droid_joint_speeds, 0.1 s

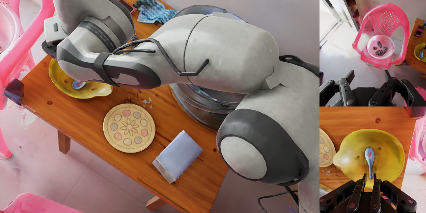R joints 44 46 4 -82 -20 127 -93, 531 23 70, 17 -13 -98, 48 88 -3, 25. L joints 6 -62 5 -162 1 125 8, 343 536 376, 44 0 -90, 0 -100 0, 88. Camera 7 -7 851, 45 -22 -86, 5 -96 27

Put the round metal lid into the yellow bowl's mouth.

[0.03, -0.41, -0.06, -0.44, -0.02, 0.13, 0.38, 1.00, 0.00, 0.00, 0.00, 0.00, 0.00, 0.00, 0.00, 0.00]
